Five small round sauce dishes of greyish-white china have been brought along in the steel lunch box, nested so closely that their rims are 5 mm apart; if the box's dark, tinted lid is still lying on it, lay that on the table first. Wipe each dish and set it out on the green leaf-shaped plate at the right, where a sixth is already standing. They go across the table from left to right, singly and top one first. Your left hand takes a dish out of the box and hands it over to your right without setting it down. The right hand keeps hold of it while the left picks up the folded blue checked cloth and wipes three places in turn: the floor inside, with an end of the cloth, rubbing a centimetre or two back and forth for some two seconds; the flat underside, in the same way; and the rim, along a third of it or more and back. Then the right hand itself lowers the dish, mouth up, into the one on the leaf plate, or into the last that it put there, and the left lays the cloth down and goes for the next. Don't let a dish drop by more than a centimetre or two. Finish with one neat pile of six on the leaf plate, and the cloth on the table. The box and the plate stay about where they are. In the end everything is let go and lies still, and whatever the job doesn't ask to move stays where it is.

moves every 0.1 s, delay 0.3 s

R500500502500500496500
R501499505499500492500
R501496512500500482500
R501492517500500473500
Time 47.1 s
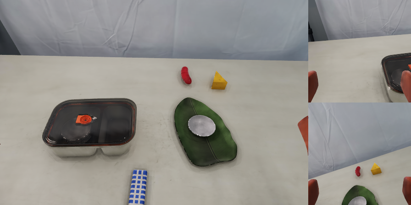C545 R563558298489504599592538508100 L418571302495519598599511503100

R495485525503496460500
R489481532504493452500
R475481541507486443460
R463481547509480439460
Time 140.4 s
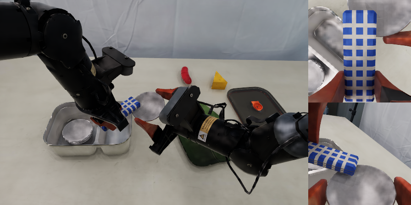C545 R495583333425521562555470577078 L475585321518597517569500428033

R504502501 L485499481
R514509501495502499490 L485497480500501498490
R523513501491503498490 L485499478
R538518501487504498490 L486509475499500499490
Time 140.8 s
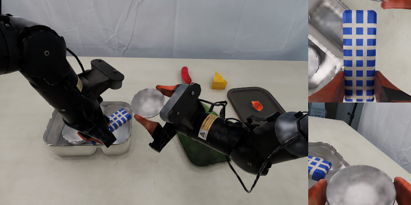C545 R495580333425518563556469576078 L470587315517597516569500428033

R548524500484504497490 L487517473
R558530501480504496490 L488526473499499500490
R562532500478505497490 L490532473
R564538500478505497490 L491536476501500499490
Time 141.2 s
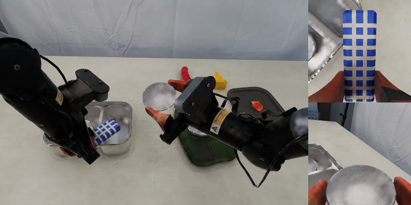C545 R504579337427518566562474574078 L465588307517598514568499427033

R563543498478505497490 L492537479501500499490
R556548497479504497490 L495533485
R548552496480503498490 L498530490
R534549496484502499490 L501522496
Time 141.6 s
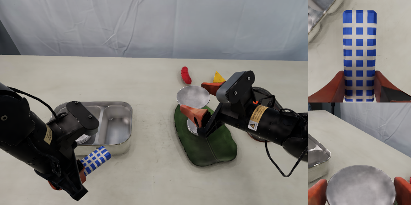C545 R524583340432527568567486573078 L460600297515598512568498427033

R523544496488501499490 L502517500
R511535495492500499490 L503509501
R504528494494499498490 L503505501
R500521493495498498490 L502502500
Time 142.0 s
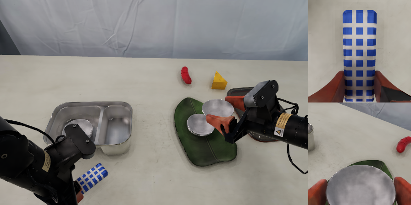C545 R540594341436538567571498570078 L458609294515598513568499426033

R500517493496499498490 L501502500
R500515494496499498490 L501502499
R500514493495499498490 L501502499
R500515493495499498490
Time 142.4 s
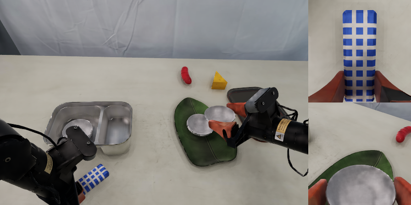C545 R542599341436539566571500570078 L459610294515598513568499427033

R500515494495500498490
R501513494495500498490
R501510495496500498490
R500507495497499499490
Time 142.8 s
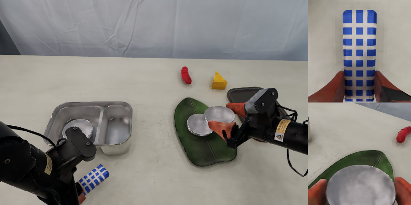C545 R542600341435539565571500570078 L459610294516598514569499427033

R499504496
R499502497
R499501498
hold
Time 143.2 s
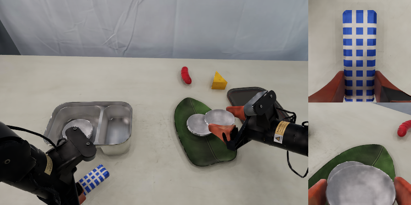C545 R542602340436542564571501570078 L459610294516598514569499427033

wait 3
R496500502
R493500505
R485502509
R479503515 L500501500
R477506519 L500506500500500501490
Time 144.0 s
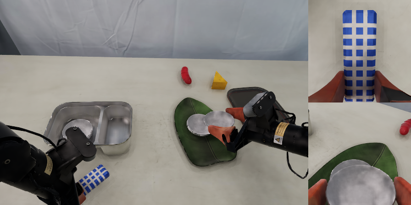C545 R542603339436543563571501571078 L459610294516598514569499427033

R479508520 L500510500
R486510516 L500515501499500502490
R492510512503502500490 L499518501
R497507509503501500490 L500517501
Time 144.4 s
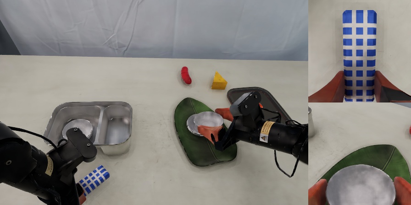C545 R535605341435544562570503572078 L459612294516598513568499427033

R498503508504501500490 L500515501500500501490
R498498508504500500490 L500510501
R498496507504500500490 L500505501
R498496507503500500514 L500502501500499500520
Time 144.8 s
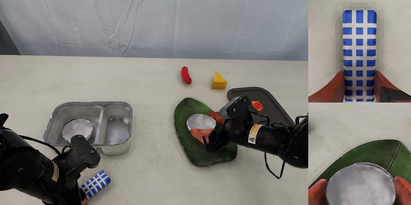C545 R532611343436545562571504571078 L458617293514598512568499427033

R498496506503500500512 L500501500500499500520
R498496506503500500508 L500500500500499500514
R498496506
R498496505
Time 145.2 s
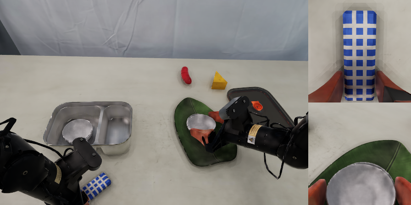C545 R532611343436545562571503571085 L458619294513598512568500427044

R499497503
R500498502
hold
hold
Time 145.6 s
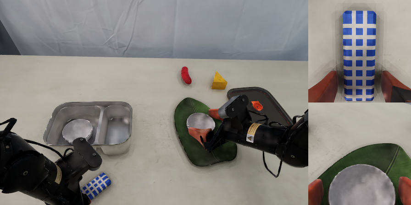C545 R532610345436543563571502571089 L459619294513598512568500427052

R500496500 L500493500
R500491500 L500486500
R497481497501500500500 L500470500
R494472494503499499500 L501456501
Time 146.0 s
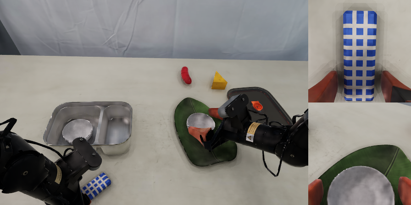C545 R532610345436543563571501571089 L459619294513598512569499428052

R485468484506498498508 L499448507500501500540
R479470476507497497508 L495446512500501500540
R472473468510496496500 L489456525500502500527
R469474466513496495500 L486466536500504500507
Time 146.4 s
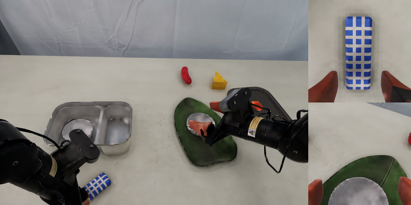C545 R531603346436540565571498571091 L459610294514598512569499427059

R466474463516496494500 L482480548501506499500
R465471463518495495500 L480490556500507499500
R467471465518496496500 L479496560500508498500
R469473467517496496500 L479497562500508498500
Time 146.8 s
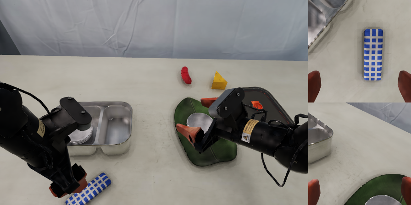C545 R520594336433535566566487574096 L456597303514598513568500427093

R476478473513498497500 L481500556501507498500
R481482478511498497500 L482503551501506498500
R490489486507499498500 L487506536500505498500
R497495491503500498500 L491508526500504498500
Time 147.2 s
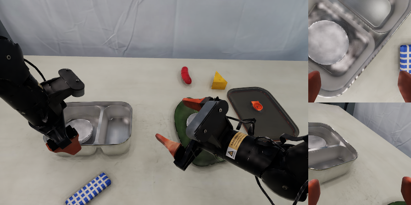C545 R507585325430526567559469574096 L449596323516598512563499422093

R501498495 L496506513
R502500497 L499502507
R503502497 L500499504
R503502497 L501497504
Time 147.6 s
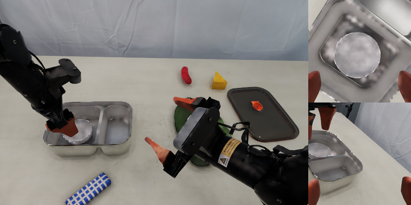C545 R503581321430521568557461572096 L445600334518598511559498419093

R503502497 L500496504
R502502498 L500496504
R502502498 L500497504
R501501499 L500497503
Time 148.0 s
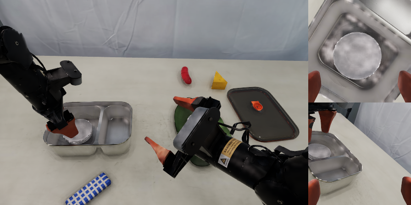C545 R503581321430521568557461572096 L445601334518598510558497419093

L500498502
hold
hold
hold
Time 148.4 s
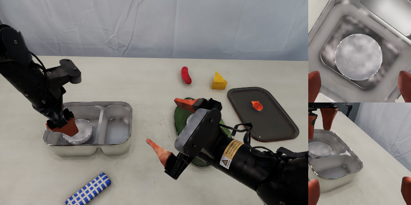C545 R503581320430522568557461572096 L445600335519598511558497419093

hold
L502501501499500502500
L503502502498500503500
L505508503496500505500
L508515503494500507500
L508522501494500507500
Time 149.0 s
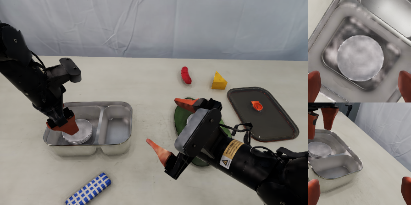C545 R503581320430522568557461572096 L445600336519597511558498419093

L506526500495500506500
L503525499497500504500
L501524500
L500518500
